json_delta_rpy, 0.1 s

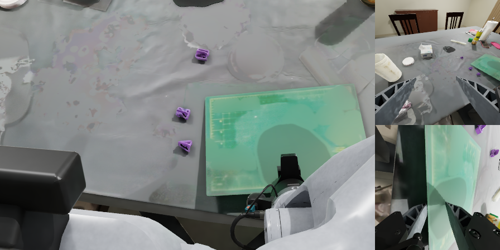R 218 -197 34, 52 8 -85, 84 13 53, 31. L 247 397 296, 74 -31 -59, -38 -92 1, 83. Camera 14 -180 858, 33 21 -92, 13 -98 -17

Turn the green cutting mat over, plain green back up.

{"right": {"position": {"x": 5.0, "y": 0.9, "z": 0.1}, "grip": 0.00}}
